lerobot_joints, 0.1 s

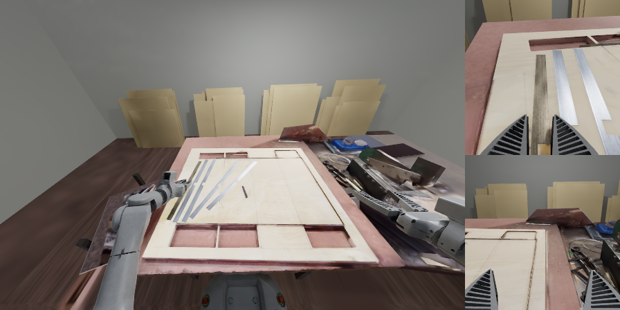R joints -114 -7 55 -140 42 -20 27, 355 -487 201, 94 0 -35, -1 -100 -2, 119. L joints 64 8 -15 -121 6 50 -30, 586 310 35, 81 -14 -57, -18 -98 -1, 30. Base. Camera 67 26 632, 79 1 -62, -1 -100 -3
{"right_j1.pos": -114.0, "right_j2.pos": -7.2, "right_j3.pos": 55.2, "right_j4.pos": -139.6, "right_j5.pos": 42.2, "right_j6.pos": -20.4, "right_j7.pos": 27.1, "right_grip.pos": 99, "left_j1.pos": 64.4, "left_j2.pos": 7.5, "left_j3.pos": -15.4, "left_j4.pos": -121.2, "left_j5.pos": 6.3, "left_j6.pos": 49.9, "left_j7.pos": -30.2, "left_grip.pos": 25, "forward.pos": 0.0, "left.pos": 0.0, "turn_left.pos": 0.0}

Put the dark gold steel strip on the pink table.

{"right_j1.pos": -114.0, "right_j2.pos": -7.2, "right_j3.pos": 55.2, "right_j4.pos": -139.6, "right_j5.pos": 42.2, "right_j6.pos": -20.4, "right_j7.pos": 27.1, "right_grip.pos": 99, "left_j1.pos": 64.8, "left_j2.pos": 7.5, "left_j3.pos": -15.5, "left_j4.pos": -121.1, "left_j5.pos": 6.2, "left_j6.pos": 49.7, "left_j7.pos": -30.4, "left_grip.pos": 12, "forward.pos": 0.0, "left.pos": 0.0, "turn_left.pos": 0.0}
